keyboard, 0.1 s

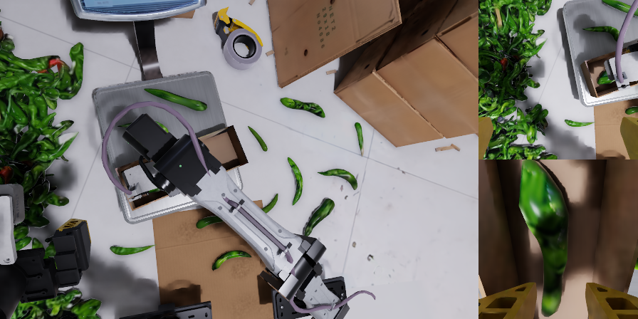R 20 678 53, -3 100 4, -39 -5 92, 33. L -166 441 -50, -3 88 48, 100 -2 9, 94. Camera 851, 25 96 11, 97 -25 0

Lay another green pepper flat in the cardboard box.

R> a1 f1 w1 x1
